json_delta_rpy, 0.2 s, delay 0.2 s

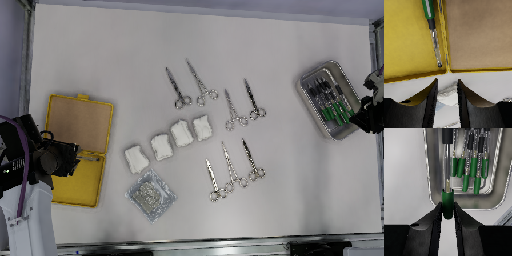R 410 -362 135, 37 24 -90, 50 -86 -2, 15. L 306 411 95, 17 8 -98, 96 -23 14, 24. Camera 303 199 850, 10 -13 -99, -1 -99 13

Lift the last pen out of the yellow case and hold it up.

{"right": {"position": {"x": 0.3, "y": -2.0, "z": -2.6}, "rotation": {"roll": 0.1, "pitch": 0.0, "yaw": 0.0}, "grip": 0.00}, "left": {"position": {"x": -0.4, "y": 3.4, "z": -7.8}, "rotation": {"roll": 0.4, "pitch": 0.4, "yaw": 0.8}, "grip": 0.30}}
